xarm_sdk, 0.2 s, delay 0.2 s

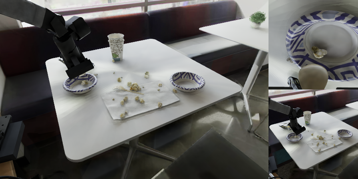R 283 255 106, 16 40 -90, -95 -17 -24, 11. Camera 318 -465 443, 24 78 -58, 95 -31 -2
arm.set_servo_cartesian([282.6, 254.6, 106.0, -164.8, 20.8, -74.3])
arm.set_gripper_position(125)

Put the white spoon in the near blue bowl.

arm.set_servo_cartesian([276.4, 253.1, 91.9, -168.6, 20.5, -77.7])
arm.set_gripper_position(54)
